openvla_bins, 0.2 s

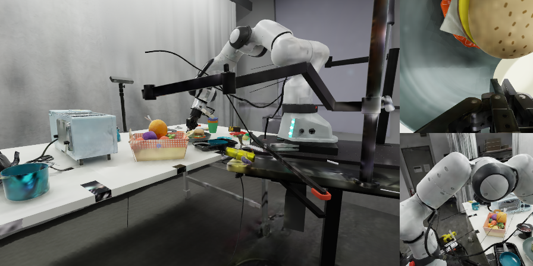R -76 -3 1456, -37 93 -5, -43 -22 -87, 6. Camera 310, 0 -98 -19

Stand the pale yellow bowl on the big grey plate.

128 128 128 128 128 128 0
